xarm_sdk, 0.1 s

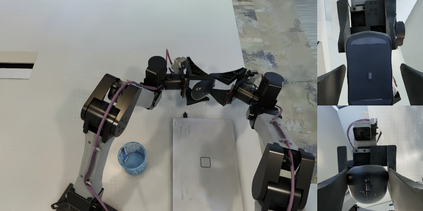R 536 64 122, 26 95 -17, -29 -9 -95, 63. L 497 67 138, 50 -87 -3, 26 11 96, 86. Camera 41 16 807, 42 22 -88, 46 -89 0
right.set_servo_cartesian([536.5, 63.6, 122.3, -100.3, 14.6, -18.2])
right.set_gripper_position(615)
left.set_servo_cartesian([496.9, 67.1, 138.3, 92.0, 16.0, 30.5])
left.set_gripper_position(845)

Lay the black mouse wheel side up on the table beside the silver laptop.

right.set_servo_cartesian([536.5, 63.6, 128.2, -99.8, 14.0, -18.0])
right.set_gripper_position(215)
left.set_servo_cartesian([492.7, 106.0, 134.5, 92.5, 16.2, 32.8])
left.set_gripper_position(850)
